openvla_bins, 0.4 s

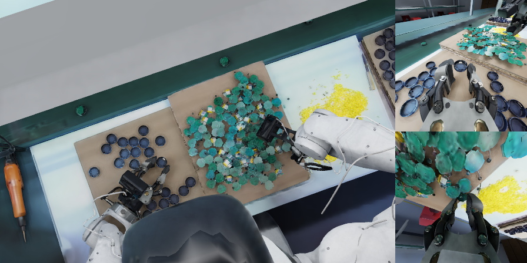R 280 45 1291, 1 16 99, 51 -85 13, 20. L -101 89 1272, 58 -79 21, 81 58 -9, 29. Camera 1296, 0 -15 -99

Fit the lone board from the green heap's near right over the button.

129 138 122 128 128 131 27 128 128 128 128 128 128 44
